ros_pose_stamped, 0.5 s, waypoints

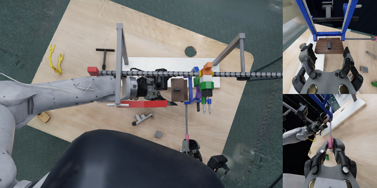R 240 -143 115, 83 53 -18, 26 -65 -71, 15. L 396 -40 109, 37 -88 -30, -92 -39 0, 92. Camera 193 9 1092, 15 6 -99, 37 -93 0
right_pose: {position: {x: 0.2402, y: -0.1432, z: 0.1150}, orientation: {x: -0.764, y: 0.092, z: -0.492, w: 0.408}}
right_gripper: {position: 0.0150}
left_pose: {position: {x: 0.3957, y: -0.0402, z: 0.1093}, orientation: {x: 0.670, y: -0.446, z: 0.495, w: 0.327}}
left_gripper: {position: 0.0921}

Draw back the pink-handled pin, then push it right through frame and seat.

right_gripper: {position: 0.0000}
left_pose: {position: {x: 0.4007, y: -0.0475, z: 0.1104}, orientation: {x: 0.669, y: -0.446, z: 0.497, w: 0.326}}
left_gripper: {position: 0.0515}
